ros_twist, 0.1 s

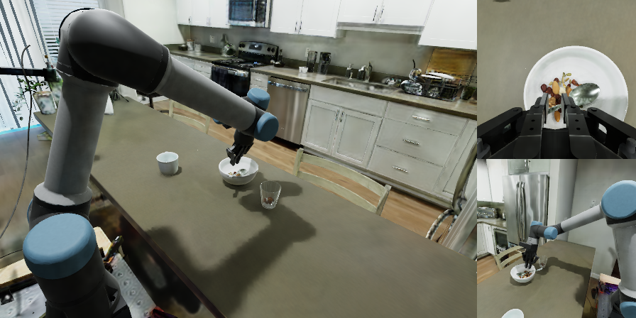R 610 127 116, -2 33 -94, 100 3 -1, 18. Camera -19 -499 613, 63 61 -48, 71 -70 4

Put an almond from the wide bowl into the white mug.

twist: {linear: {x: 0.000, y: 0.000, z: 0.000}, angular: {x: 0.00, y: 0.00, z: 0.00}}
gripper: {position: 0.018}
